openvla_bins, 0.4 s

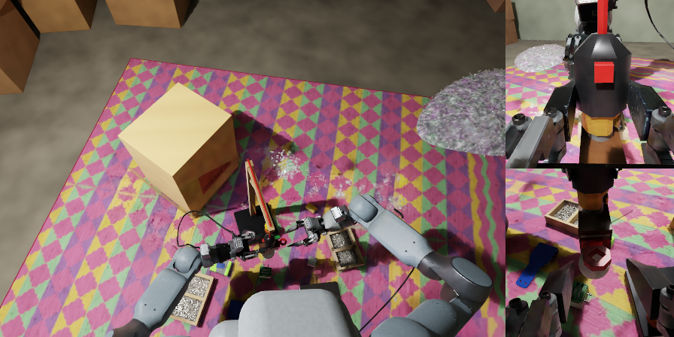R 130 262 1205, -82 43 37, -24 -86 46, 48. L 62 257 1153, 97 -21 9, 23 85 -47, 38. Camera 1476, -2 -48 -88

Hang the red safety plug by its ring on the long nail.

122 132 131 128 128 128 121 128 128 128 128 128 128 0
